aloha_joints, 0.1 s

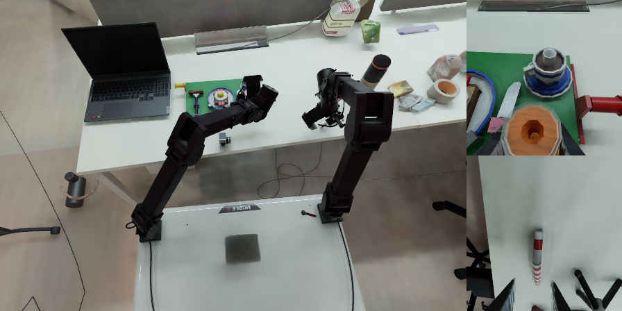R joints -6 106 75 -52 19 -112, 358 -395 50, 5 -33 -94, 96 26 -4, 31. L joints -52 140 113 -16 -45 -31, 479 -88 85, 85 3 -52, 3 -100 -1, 42. Camera -198 31 886, 46 -3 -89, -10 -100 -2
[-0.900, 2.448, 1.971, -0.278, -0.779, -0.534, 0.47, -0.112, 1.858, 1.317, -0.909, 0.330, -1.962, 0.35]

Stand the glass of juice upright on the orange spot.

[-0.905, 2.460, 1.983, -0.250, -0.779, -0.519, 0.00, -0.112, 1.858, 1.317, -0.909, 0.330, -1.962, 0.35]
